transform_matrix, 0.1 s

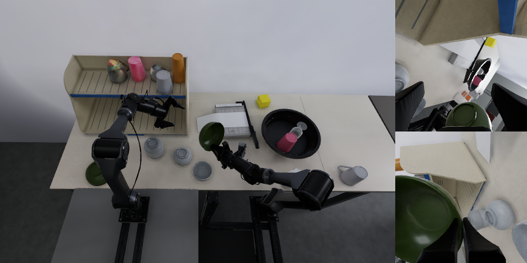R 238 -64 179, 72 64 -27, -29 -8 -95, 6. L 384 114 229, 20 -74 -64, 47 -50 73, 98. Camera -181 33 1017, 52 -2 -86, -1 -100 2
right matrix: 0.631 -0.287 0.721 0.238 -0.766 -0.083 0.637 -0.064 -0.123 -0.954 -0.272 0.179; gripper: 0.006
left matrix: 0.861 0.469 0.196 0.384 0.444 -0.504 -0.741 0.114 -0.249 0.725 -0.642 0.229; gripper: 0.098

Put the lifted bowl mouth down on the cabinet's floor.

right gripper: 0.000
left matrix: 0.811 0.571 0.126 0.363 0.429 -0.435 -0.792 0.078 -0.398 0.696 -0.597 0.218
